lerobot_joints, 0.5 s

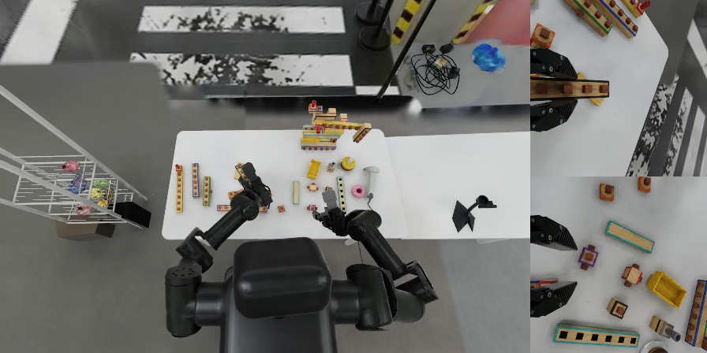R joints 5 -45 15 -121 -69 61 -35, 356 -242 85, 44 11 -89, 25 -97 1, 47. L joints -28 15 -50 -85 69 9 80, 530 120 116, 61 36 -70, 50 -87 0, 31. Camera 47 22 1337, 37 0 -93, -2 -100 -1
{"right_j1.pos": 4.9, "right_j2.pos": -45.2, "right_j3.pos": 14.6, "right_j4.pos": -120.8, "right_j5.pos": -69.5, "right_j6.pos": 60.8, "right_j7.pos": -34.9, "right_grip.pos": 44, "left_j1.pos": -28.1, "left_j2.pos": 14.8, "left_j3.pos": -50.4, "left_j4.pos": -84.8, "left_j5.pos": 69.4, "left_j6.pos": 8.8, "left_j7.pos": 79.6, "left_grip.pos": 29}

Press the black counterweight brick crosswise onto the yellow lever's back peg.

{"right_j1.pos": -4.5, "right_j2.pos": -34.1, "right_j3.pos": 21.0, "right_j4.pos": -116.1, "right_j5.pos": -70.2, "right_j6.pos": 66.3, "right_j7.pos": -44.2, "right_grip.pos": 47, "left_j1.pos": -23.7, "left_j2.pos": 18.6, "left_j3.pos": -46.3, "left_j4.pos": -93.1, "left_j5.pos": 69.9, "left_j6.pos": 4.8, "left_j7.pos": 88.5, "left_grip.pos": 0}
